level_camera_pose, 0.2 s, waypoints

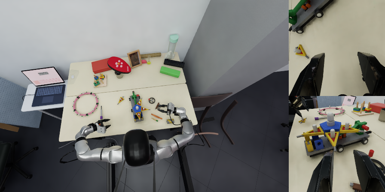R 99 873 253, -97 13 20, 20 0 98, 27. L -289 913 147, 70 58 41, -2 58 -81, 44. Camera 994, -2 93 38, 100 2 0
R525718313403513520520500598027 L428728287570558541498558419044

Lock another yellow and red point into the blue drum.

R525718313403513520520500598026 L422730284569555548517551416044
